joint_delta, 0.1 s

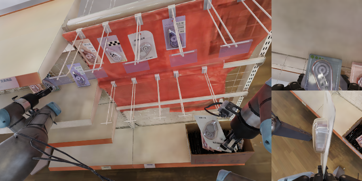R joints 67 -134 124 -65 -75 109, 190 -163 825, -14 33 -93, 69 -64 -34, 3. L joints 128 -69 102 -178 -124 11, 575 731 861, 87 -2 -48, -7 98 -17, 70. Camera -1 -4 1478, 59 21 -78, 1 -97 -26

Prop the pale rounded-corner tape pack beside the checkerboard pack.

R536516456541549694498 L500500500500500500501
